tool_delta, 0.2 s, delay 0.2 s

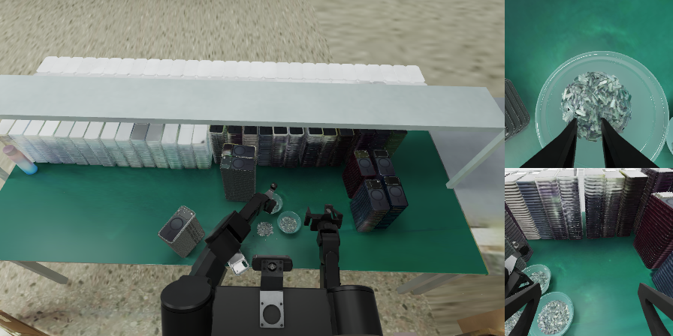R 294 1089 541, 3 37 93, 100 1 -3, 99. L 91 1309 679, 24 90 36, 83 0 -56, 25. Camera 1356, 1 82 57, 100 -1 0

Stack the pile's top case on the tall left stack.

L509510459496499517501
